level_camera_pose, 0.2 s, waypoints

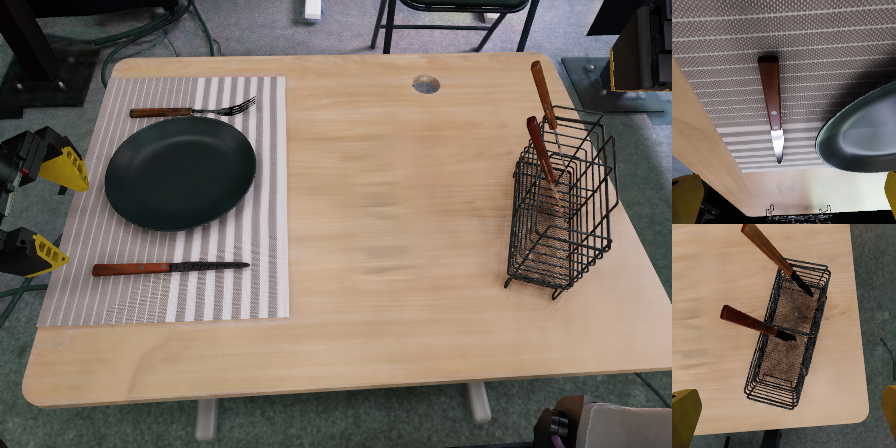R 298 250 313, -1 89 47, 100 1 0, 94. L -289 451 297, 43 90 6, -6 -3 100, 93. Camera 558, 3 83 55, 100 -3 0
R574563328499589547600501500094 L428613324543590506494497600093

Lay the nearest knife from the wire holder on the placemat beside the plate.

R575563328499589546600501500094 L429609321545589501494501600094
